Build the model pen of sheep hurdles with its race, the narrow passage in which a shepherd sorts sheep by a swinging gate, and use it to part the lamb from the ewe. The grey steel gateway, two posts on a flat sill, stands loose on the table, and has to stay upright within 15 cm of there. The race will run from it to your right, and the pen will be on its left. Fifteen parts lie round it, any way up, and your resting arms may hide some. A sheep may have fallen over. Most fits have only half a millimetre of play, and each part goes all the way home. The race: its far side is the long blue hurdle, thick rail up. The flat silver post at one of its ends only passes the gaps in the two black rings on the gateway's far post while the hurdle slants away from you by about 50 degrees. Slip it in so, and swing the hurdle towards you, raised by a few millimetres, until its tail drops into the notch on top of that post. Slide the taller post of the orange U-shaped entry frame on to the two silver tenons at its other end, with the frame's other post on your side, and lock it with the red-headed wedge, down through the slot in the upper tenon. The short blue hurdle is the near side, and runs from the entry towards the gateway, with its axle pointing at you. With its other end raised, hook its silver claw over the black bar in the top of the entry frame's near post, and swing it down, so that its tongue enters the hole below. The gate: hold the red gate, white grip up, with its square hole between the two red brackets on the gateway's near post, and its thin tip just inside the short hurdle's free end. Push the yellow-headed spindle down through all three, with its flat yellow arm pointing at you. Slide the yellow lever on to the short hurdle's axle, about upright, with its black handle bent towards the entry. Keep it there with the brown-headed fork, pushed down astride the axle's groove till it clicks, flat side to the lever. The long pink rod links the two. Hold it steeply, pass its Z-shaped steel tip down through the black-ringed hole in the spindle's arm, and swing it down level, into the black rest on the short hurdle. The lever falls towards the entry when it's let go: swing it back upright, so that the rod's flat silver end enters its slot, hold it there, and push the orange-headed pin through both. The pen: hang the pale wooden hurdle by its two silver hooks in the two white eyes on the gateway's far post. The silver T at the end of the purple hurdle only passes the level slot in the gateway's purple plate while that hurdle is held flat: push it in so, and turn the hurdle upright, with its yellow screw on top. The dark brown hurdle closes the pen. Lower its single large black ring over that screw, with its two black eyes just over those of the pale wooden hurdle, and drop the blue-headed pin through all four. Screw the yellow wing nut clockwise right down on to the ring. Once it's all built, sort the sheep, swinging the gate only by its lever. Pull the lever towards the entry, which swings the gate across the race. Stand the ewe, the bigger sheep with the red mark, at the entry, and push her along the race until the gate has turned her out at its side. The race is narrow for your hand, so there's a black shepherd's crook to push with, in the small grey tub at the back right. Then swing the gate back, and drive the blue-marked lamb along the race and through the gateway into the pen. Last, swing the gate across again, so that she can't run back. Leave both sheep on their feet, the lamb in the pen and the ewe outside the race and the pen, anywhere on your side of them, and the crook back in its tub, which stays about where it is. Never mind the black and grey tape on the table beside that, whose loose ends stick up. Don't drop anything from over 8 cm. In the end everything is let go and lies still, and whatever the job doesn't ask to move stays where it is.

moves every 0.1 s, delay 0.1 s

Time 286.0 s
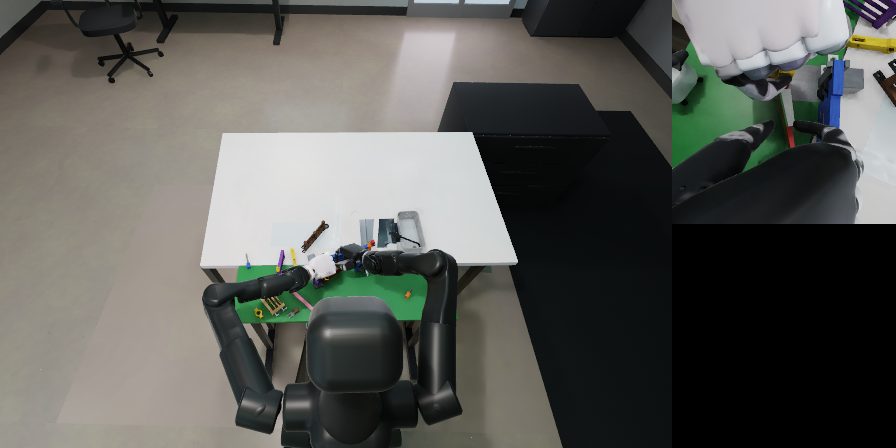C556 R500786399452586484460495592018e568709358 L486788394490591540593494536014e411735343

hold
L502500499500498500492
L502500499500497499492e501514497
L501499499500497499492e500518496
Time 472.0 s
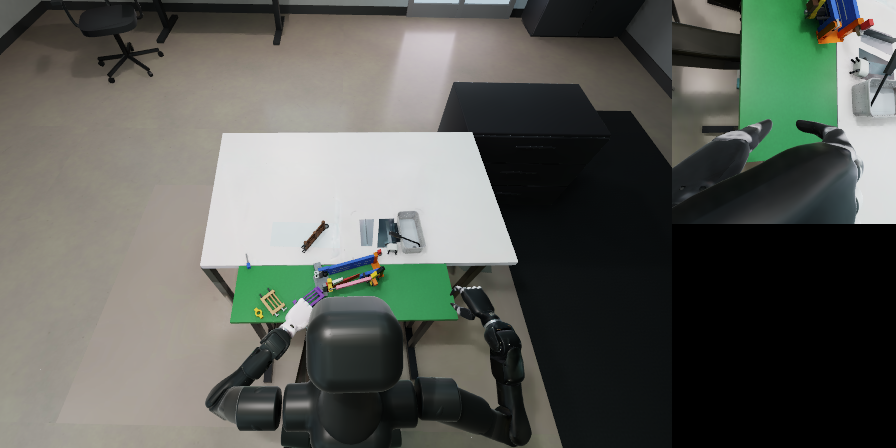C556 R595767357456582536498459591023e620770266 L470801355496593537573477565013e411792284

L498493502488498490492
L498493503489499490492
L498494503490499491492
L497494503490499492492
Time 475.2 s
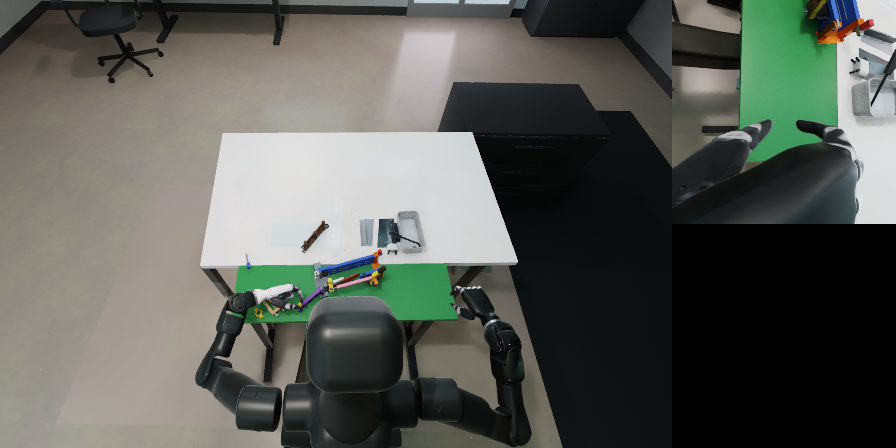C556 R595767357456582536498459591023e620770266 L465792361578538451553499585013e403781301

L497499503496500496492
L499499502
hold
hold
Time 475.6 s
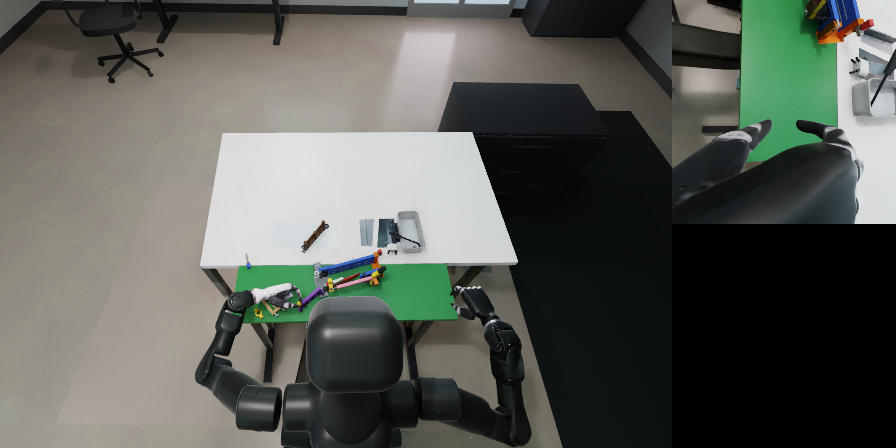C556 R595767357456582536498459591023e620770266 L464793362580532450553500585013e403780302

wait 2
L500499500500500499519
L500499500500500500519
L500499500500500500513
L499500499
L499500500
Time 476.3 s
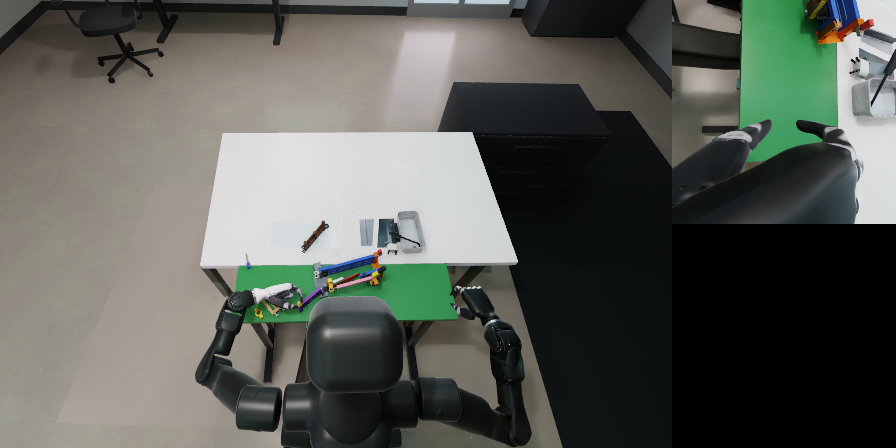C556 R595767357456582536498459591023e620770266 L464792362580532450553500585021e403780302

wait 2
L495494503
L490488506
L487484509
L486483511e486481509
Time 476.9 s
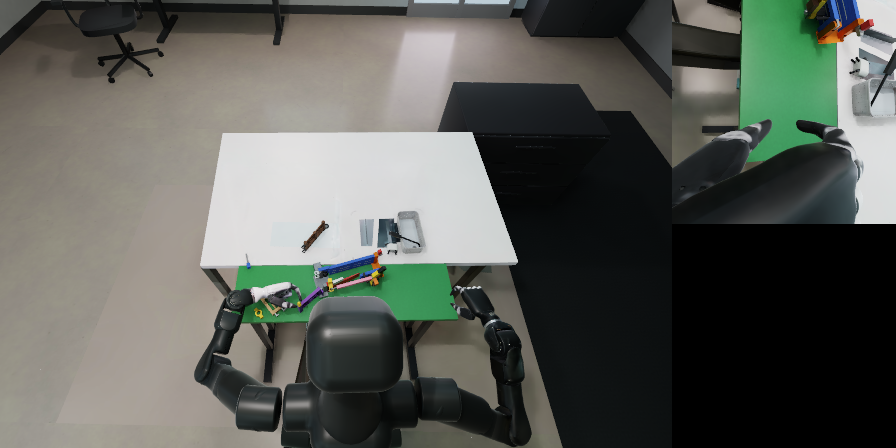C556 R595767357456582536498459591023e620770266 L463791362580531448554500584021e402779303

L491489508e489485506
L494497505
L498499502
hold
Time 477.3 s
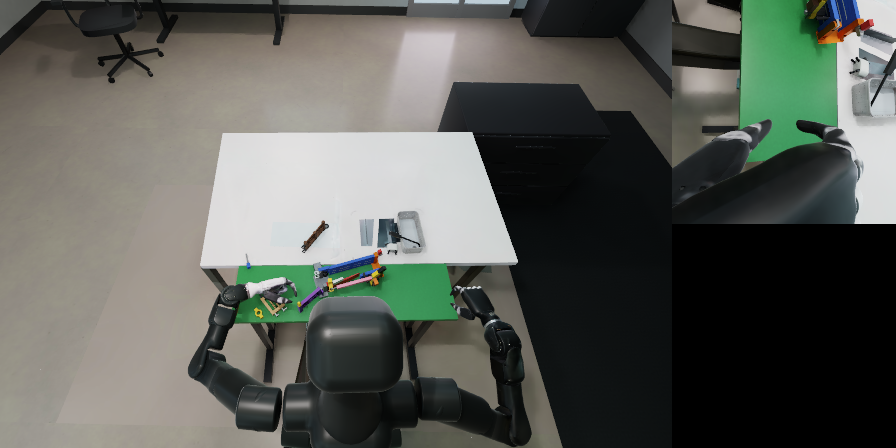C556 R595767357456582536498459591023e620770266 L459786365580532449554500584021e399774305

hold
hold
L498501501503501503540
L495502500506502506540
L492503502508502509521
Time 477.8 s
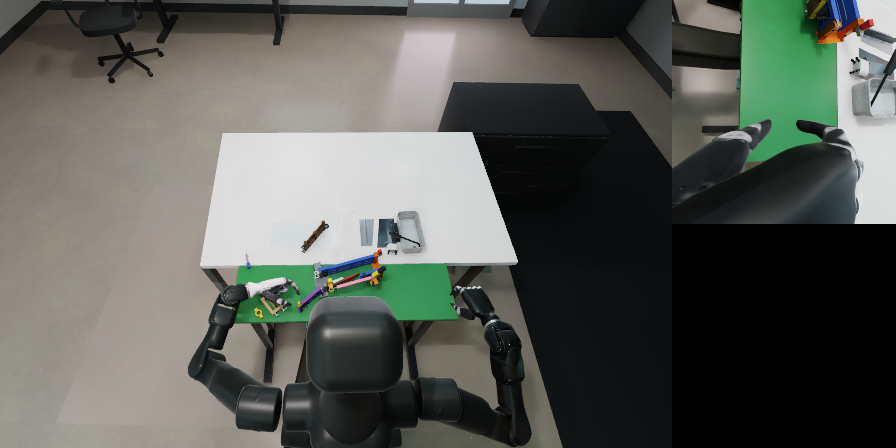C556 R595767357456582536498459591023e620770266 L459787365579534449554499584049e398774305

L491504503508502510505
L489504503511503513500e488484503
L486505503514504515500e486482502
L482505503516505518500
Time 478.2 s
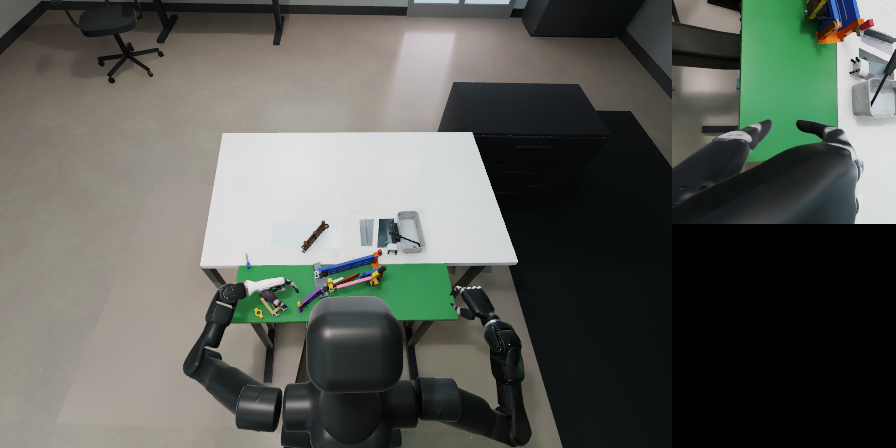C556 R595767357456582536498459591023e620770266 L457789366573549451557498582059e396771306

L481506504517505520500
L481506504518506520500
L481505503518506520500
L481506503518505520500
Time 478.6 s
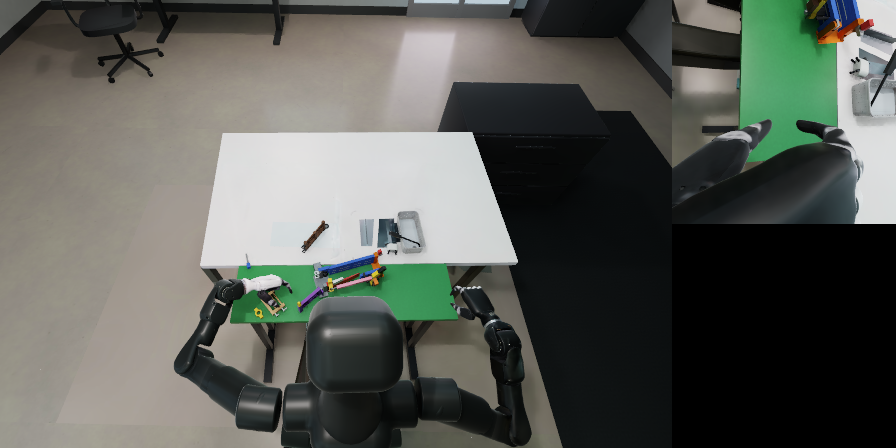C556 R595767357456582536498459591023e620770266 L450792367552576461564495577059e392765306

L482506502517506520500
L483507501516506519500
L484507501516506518500
L486506500514505515500
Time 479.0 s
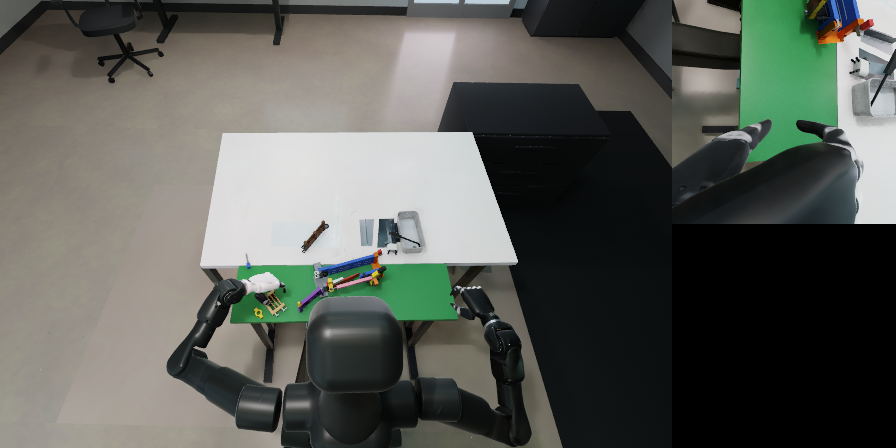C556 R595767357456582536498459591023e620770266 L442794369522596482571497570059e388761304

L488506498511504513500e489487492
L489506498509503511500e489485494
L488505499508502511500
L492507501505501507500
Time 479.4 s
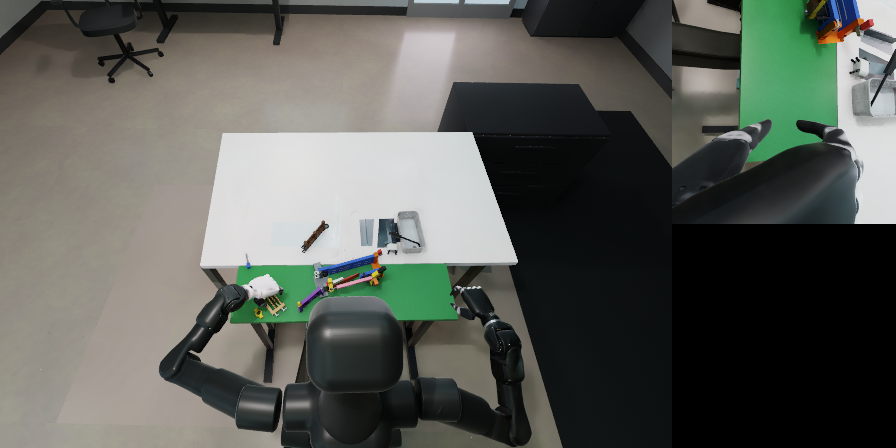C556 R595767357456582536498459591023e620770266 L439797369506600495576499565059e385758302

L497514500
L498512499e498496500
L500507498e497494500
L498502499
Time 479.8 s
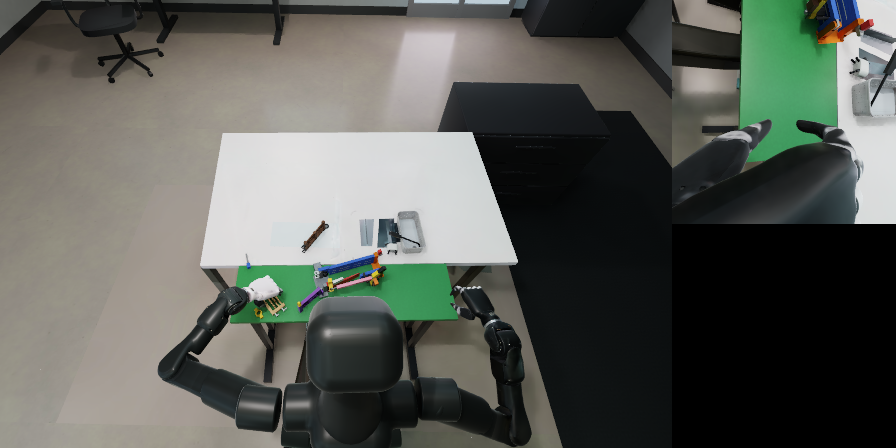C556 R595767357456582536498459591023e620770266 L437801369500600499577500564059e384758301

L498497502
L499498502
L499499501
hold
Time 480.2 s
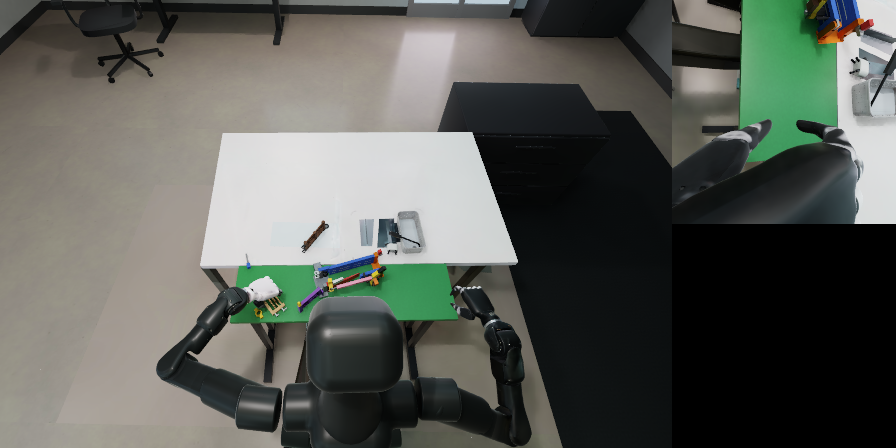C556 R595767357456582536498459591023e620770266 L437801369500600499576501564059e384757301

hold
L500503500
L500506500
L500508500
L500507499e497492502
L501508498e496491502
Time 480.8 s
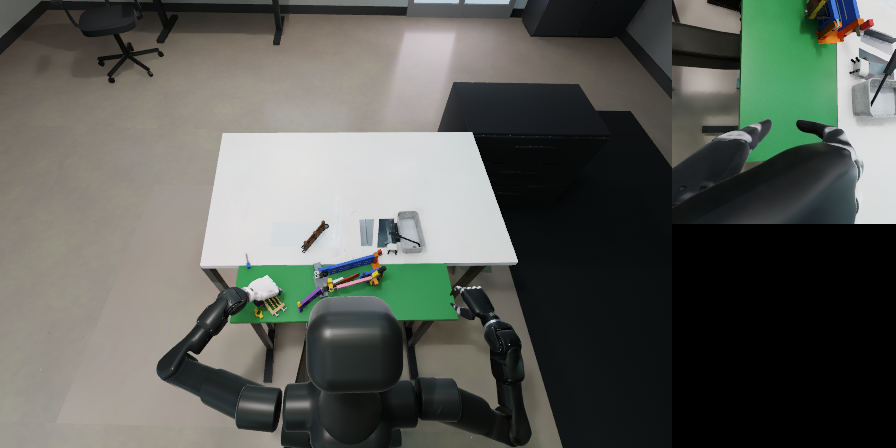C556 R595767357456582536498459591023e620770266 L437802370501600500576500565059e384756301

L498508499
L498506502
L499505501
L500506500e498493502
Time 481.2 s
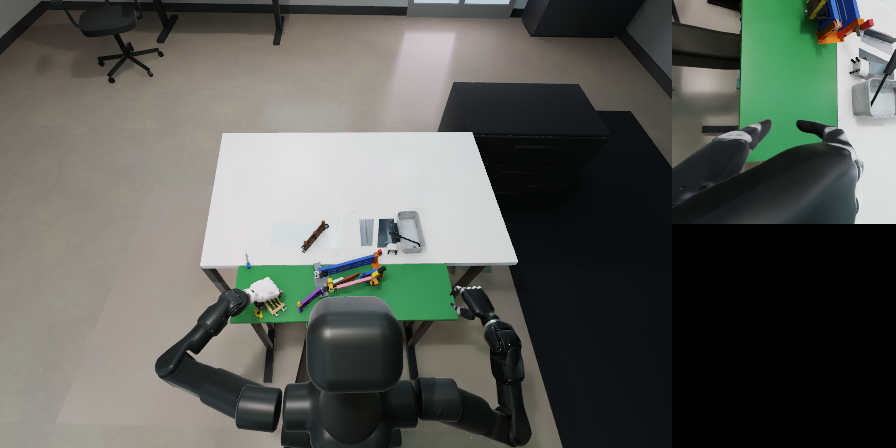C556 R595767357456582536498459591024e620770266 L437804369500600499576500565059e383755301

L501508499e498492503
L498508500
L497504501
L499504501
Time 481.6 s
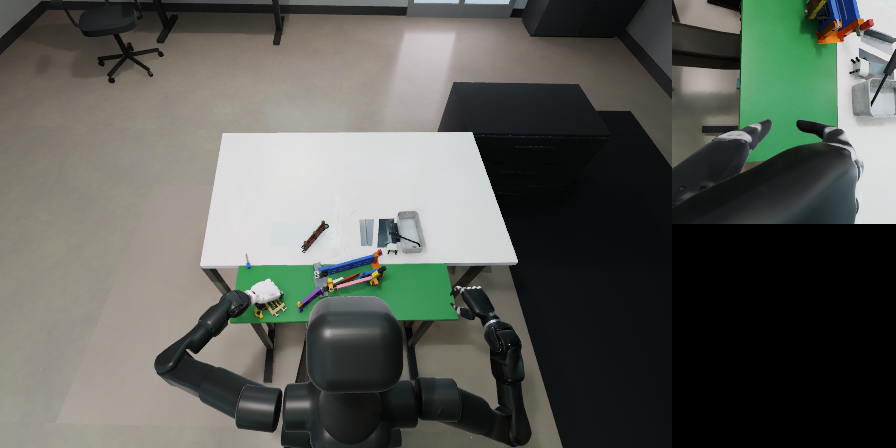C556 R595767357456582536498459591024e620770266 L437807369501600499576500565059e383754302

L500505500
L500505499e498493503
L500505499e497491503
L499502500
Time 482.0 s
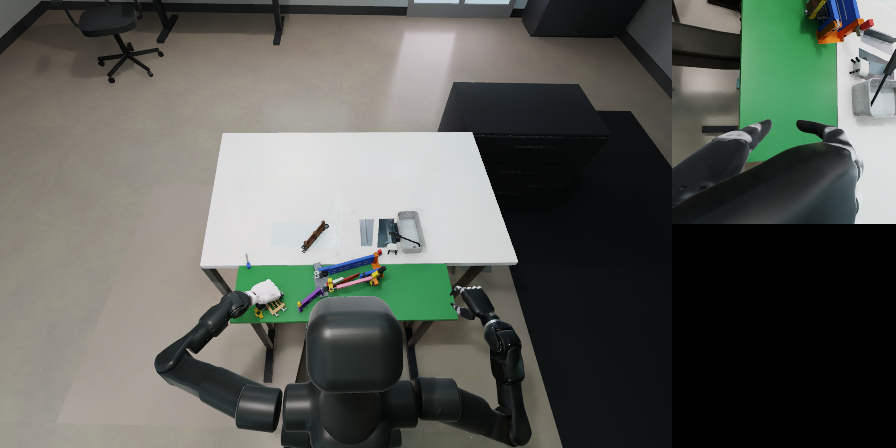C556 R595767357456582536498459591024e620770266 L437808369501600500576500565060e383753303

hold
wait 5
L499500499
L500500499
L500500499500500500460
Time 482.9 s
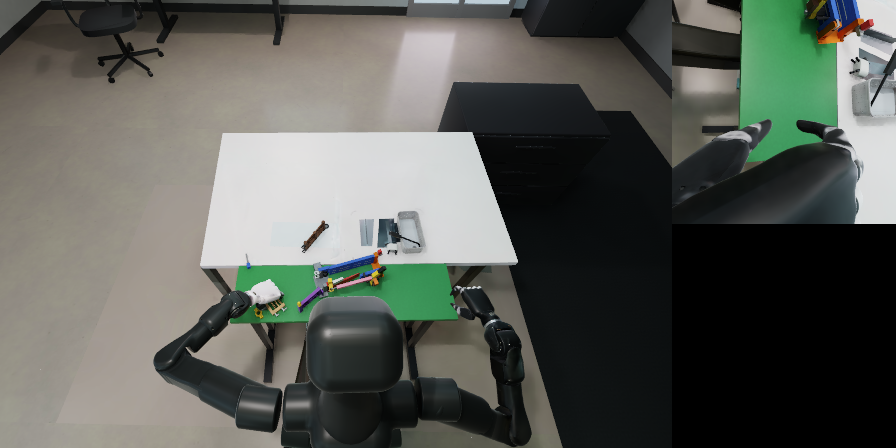C556 R595767357456582536498459591024e620770266 L437808369500600500577500564060e383752303

L501500499500500499460
L501500499500500499460
L501499500500500500460
L501499500500500500460
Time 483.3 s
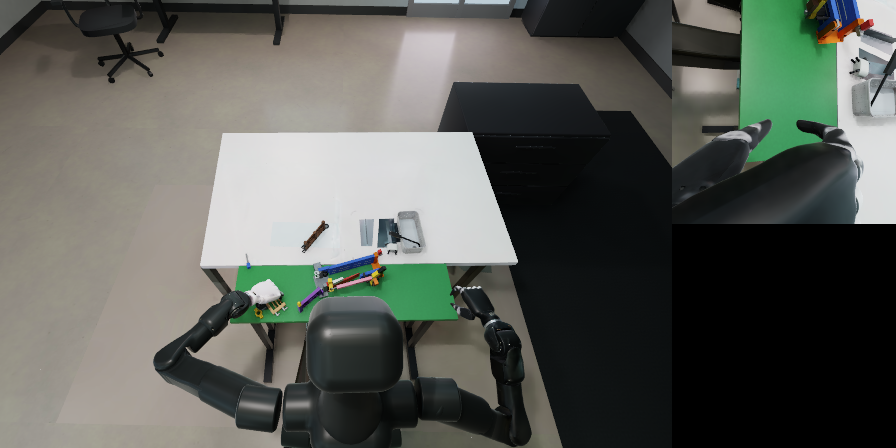C556 R595767357456582536498459591024e620770266 L437808369500600500576500565053e383751303

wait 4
R490499501503499499500 L500491501
R479498501506497498500 L500483501
R460498501511493498500 L505473509500501499490
R448498501514492498500 L512465518501501498490
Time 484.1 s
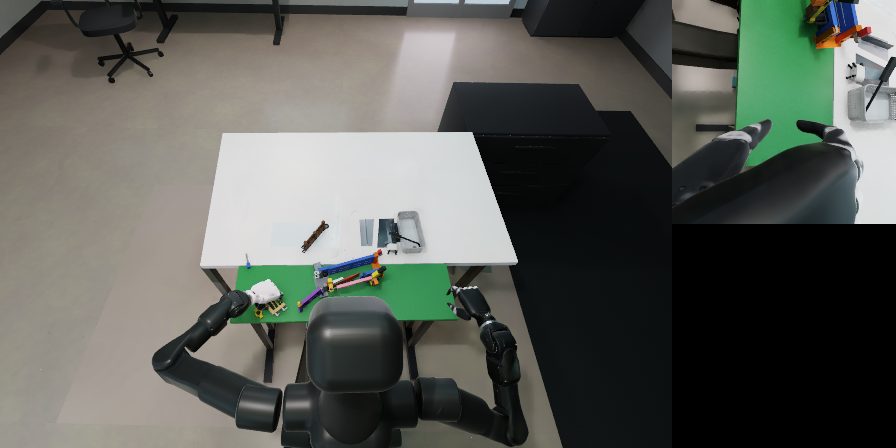C556 R592767357457582539496456590024e619772266 L437807368501600498576501565053e382750303

R436499501516490498500 L523458526501502496490
R432498501517489498500 L532455529500502495490e514485535
R430497500518488499500 L542454529499503493490e519486539
R430496500518488499500 L546454528499503493490
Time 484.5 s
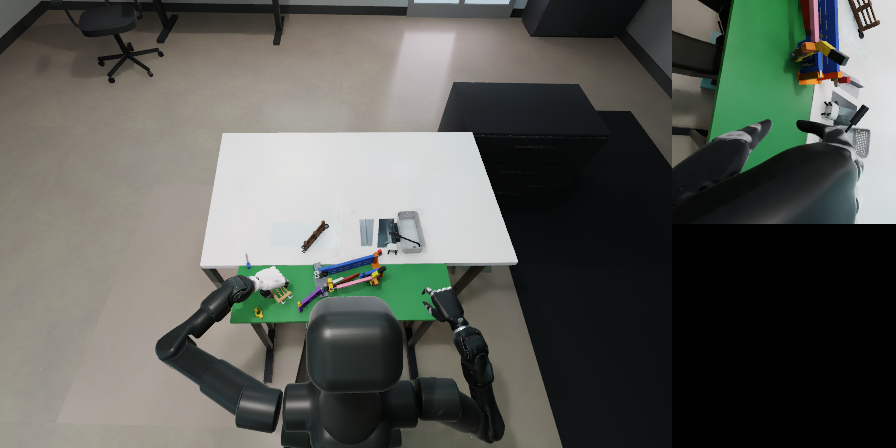C556 R569767358457574552482437575024e606784268 L446791376507600494577498564053e385746313

R430496500517488499500 L551457523499504492490
R429495500517488499500 L555460519498505491490
R430495500517488499500 L559465513497505490490
R430495500517488499500 L561467511497504489490
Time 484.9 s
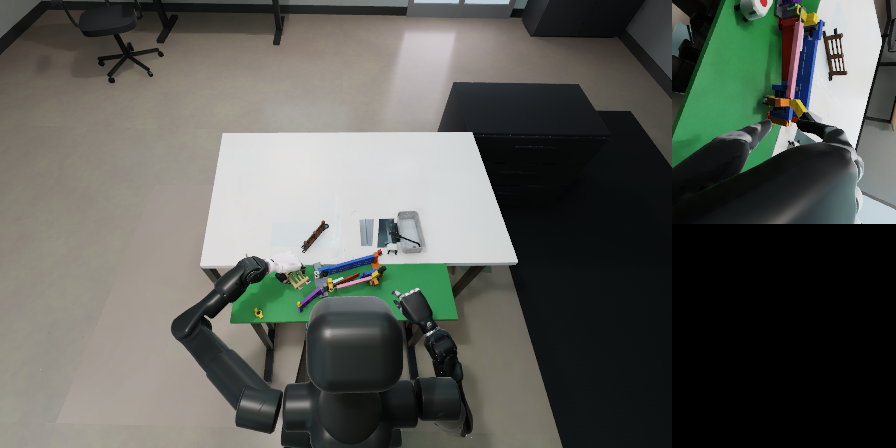C556 R543766358453563562468422554024e589794272 L464778383518598488578493562053e394743326

R433496501516489499500e471510512 L564473504497505489490
R434496500515489500500e479506515 L565478499497505489490
R449500501511491499500 L564488490496505489490
R461502504507493500500 L563495483495505489490
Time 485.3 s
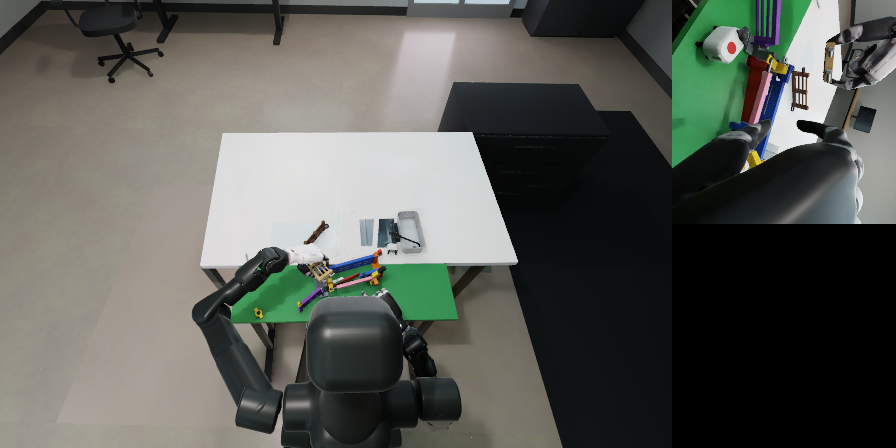C556 R521765358447551568460414532024e578799276 L483770385530594483579486560053e405744336

R476504508504496500500e500500516 L549503481496505491490
R483506510e509497517 L537508480498504493490
R493504507 L524512482498502496490
R497502502 L518513484498501497490
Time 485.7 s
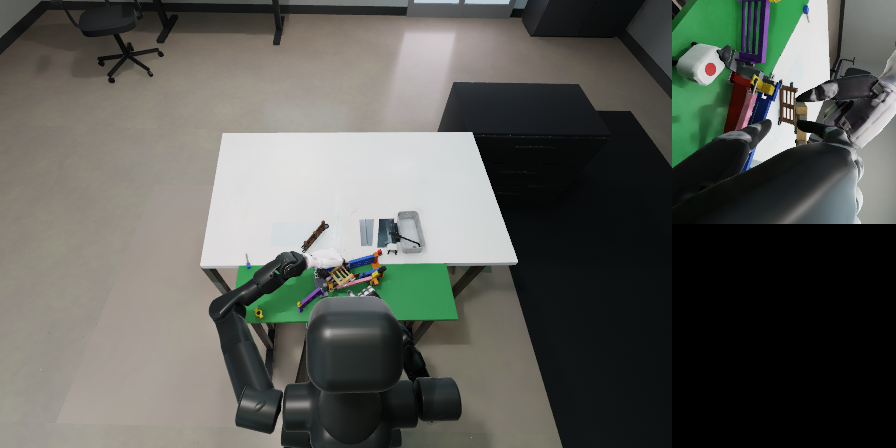C556 R510767361442546567459412525024e575799281 L502769379541588477579479557053e415750340

R500499500 L511509490e507515497
Re509497504 L505505495e505510498
Re509497504 L502502498
hold
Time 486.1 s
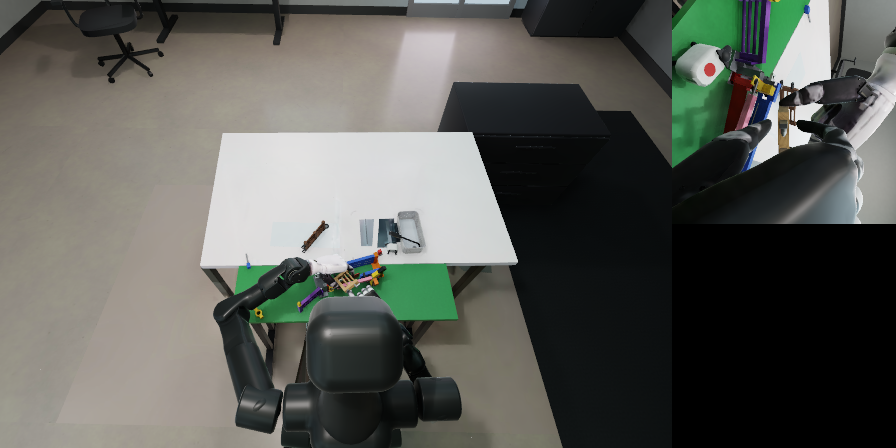C556 R509767361442546567459412525024e576799283 L506772376542587475579478557053e417755339

hold
hold
hold
hold
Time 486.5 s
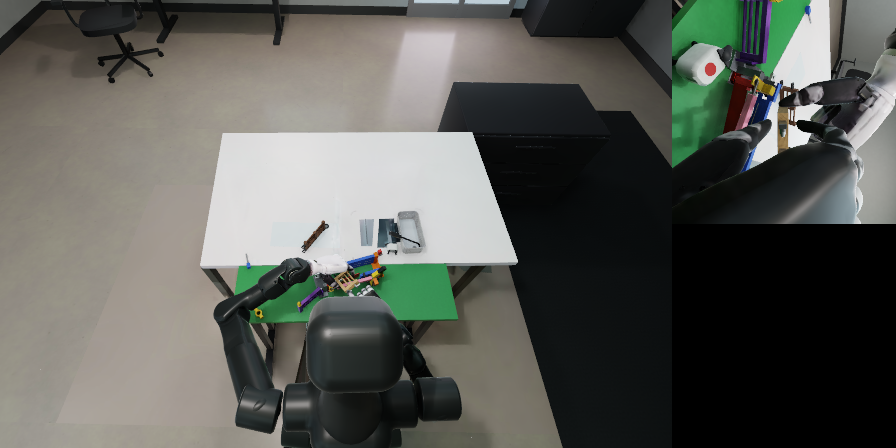C556 R509767361442546567458413524024e577798283 L506772376542587475579478557053e417755339

hold
hold
hold
R498502502
R497503504
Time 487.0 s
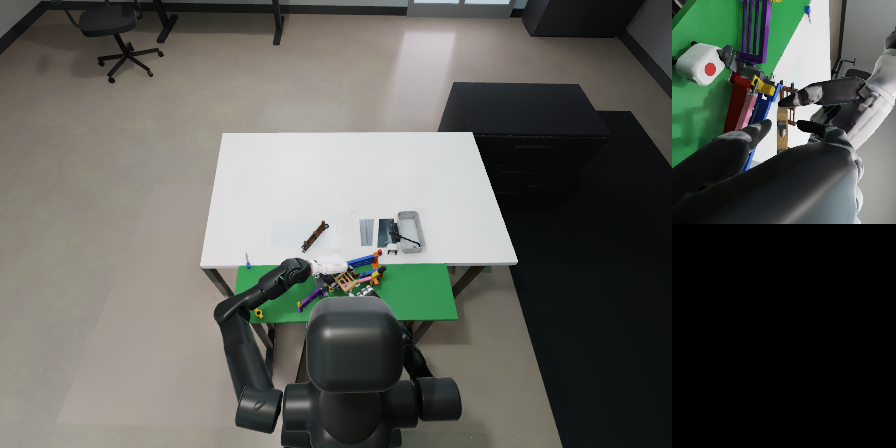C556 R509767361442546567458412524024e578798284 L506772376542587475579478557053e417755339

R496504505
R496504506e505498509
R495504506e506497510
R496505505
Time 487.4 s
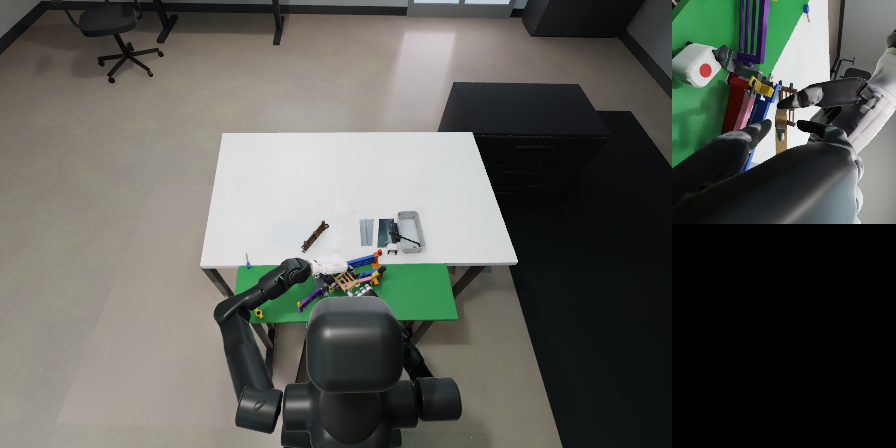C556 R508768363442546567459412524024e577798285 L506772376542587475579478557053e417755339

R497505506
R496505506
R496504506
R496504506
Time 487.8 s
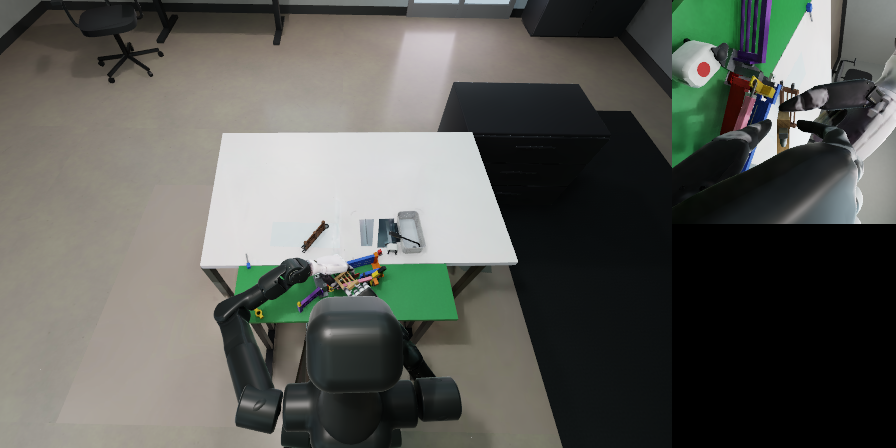C556 R507770365442546567458413524024e578798287 L506772376542587475579478557053e417755339

R496504506
R496504506
R497503503500500501474e502499505
R499501501500500501474e503499503
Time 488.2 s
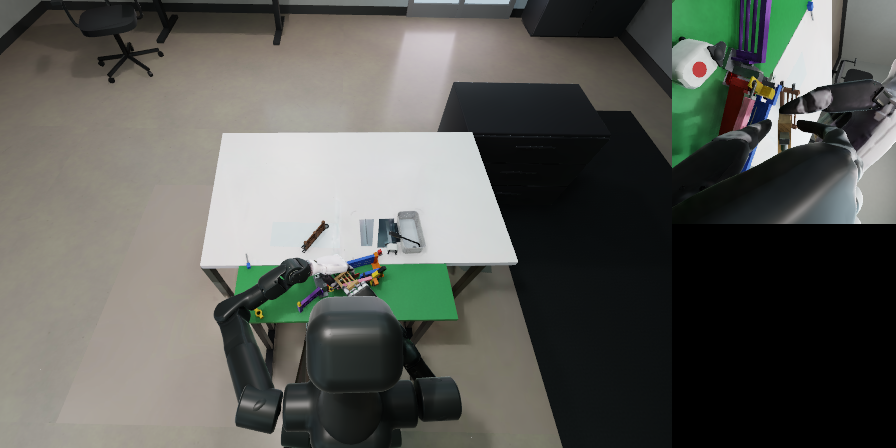C556 R506771367442546567458412524018e577798289 L506772376542587475579478557053e417755339

R499501500500499500494
R499501500499499499494
R500501500499500500494
hold
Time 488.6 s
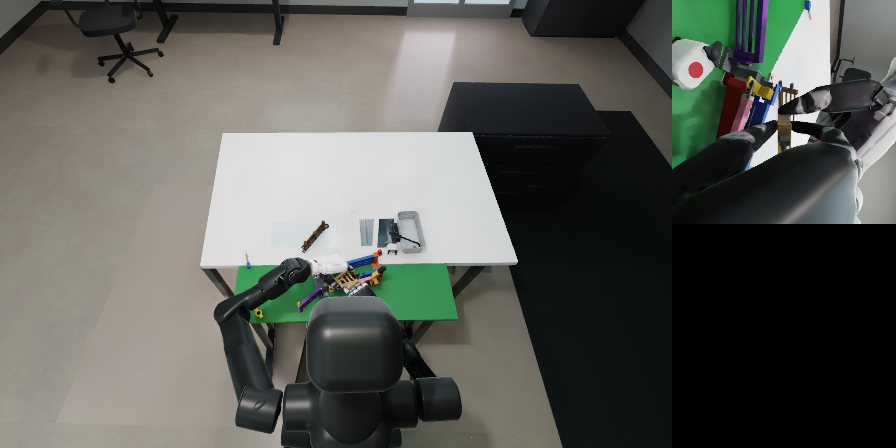C556 R505771367442545568459412524012e578798289 L506772376542587476579478557053e417755339

hold
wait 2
L500500500500501500519
L500500500500501500519
L500499500500500500515
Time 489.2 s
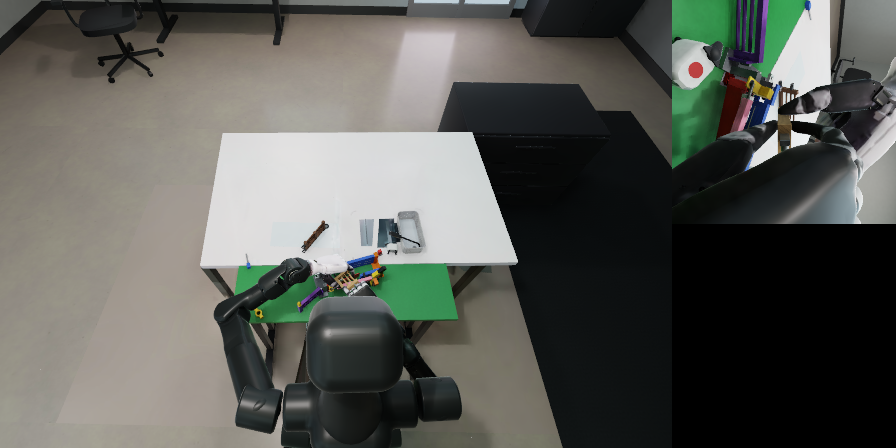C556 R505771367442545568459412524012e578798289 L506772376542587476579478557056e417755339

hold
hold
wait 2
L495491503
L491482506
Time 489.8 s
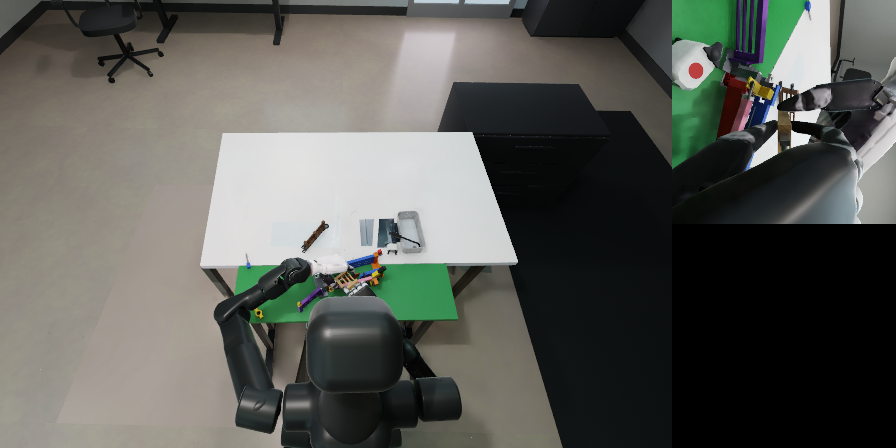C556 R505771367442546567459412524012e578798289 L506772376542587475579478557061e417755339

L488476510
L487474511
L491483507
L496492505
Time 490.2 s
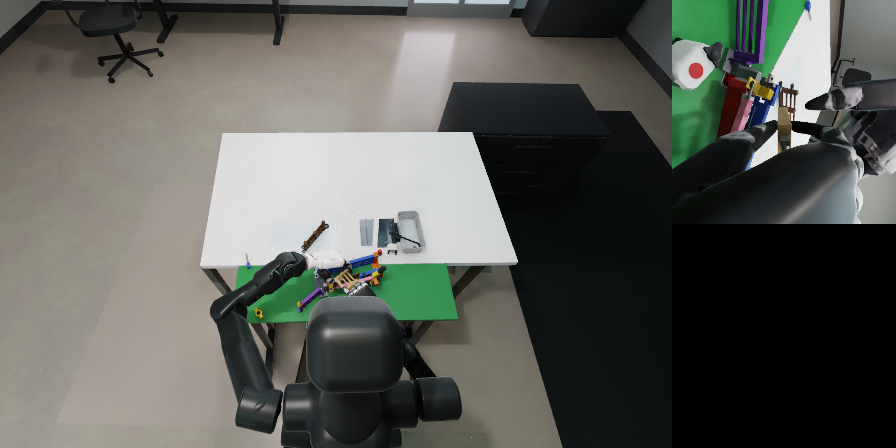C556 R505771367442546567459412524012e578798289 L503765378542587474579478557061e415751340

L499498502
hold
hold
hold
R500500500498499503494 L497500499499498496463
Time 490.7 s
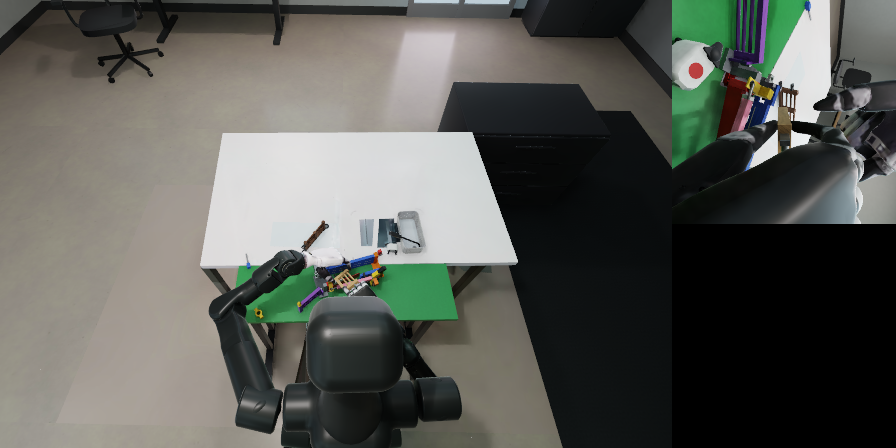C556 R505771367442546567459412524011e578798289 L502764378542587475579478557061e414750340

R501499500496499506494 L495501498498496492463
R502500501495499507494 L492503499497494490483
R502499501495499508494 L492506497497494490500
R502500502493498509494 L490507496496492487500
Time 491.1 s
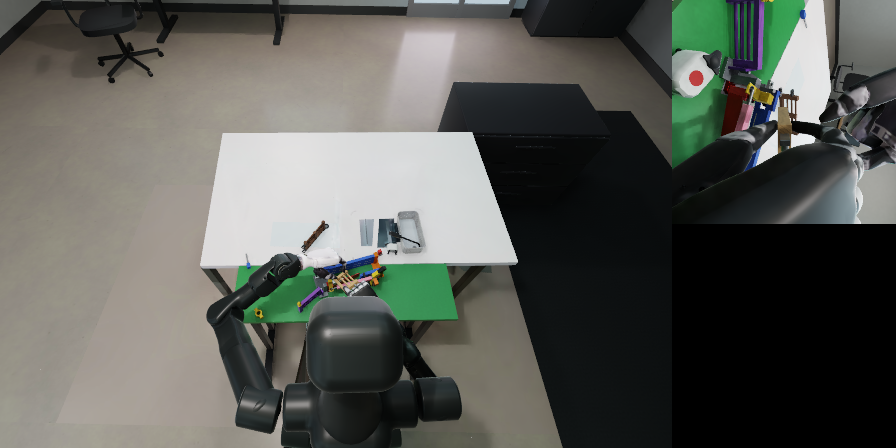C556 R505771367437545563464411528011e578798289 L501763378552582476574471561027e412754336

R503500502492498511494 L488507495495491484500
R504499502491498513494 L484511495494489481500
R504499501490498514494 L482513494493487478500
R505500502488498516494 L482514492492487478500
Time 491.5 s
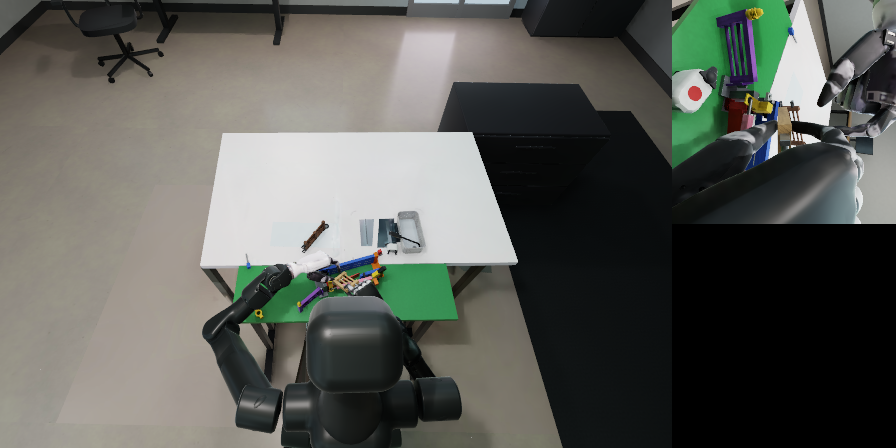C556 R506771367429542556476410537012e577798288 L497763378569569480560460569027e408763328

R505500502486497519494 L483515491491488478500
R505501503485497520494 L486513493493490481500
R506501503484497520494 L489512494494491483500
R505501503485497519494 L495511495495492487500
